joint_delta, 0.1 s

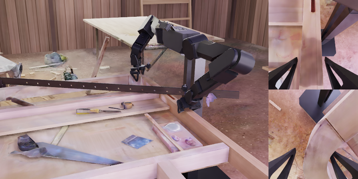R joints -80 101 123 -128 47 55 -25, 93 -421 50, -13 12 -98, 70 71 -1, 89. L joints -11 -92 -56 135 17 -16 -10, 76 245 63, 0 -58 -82, -100 0 0, 77. Camera 911 1683 785, -33 -88 -34, -94 35 0

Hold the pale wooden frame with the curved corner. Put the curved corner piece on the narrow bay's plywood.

R498492500504496498500501 L500502501498501498496501
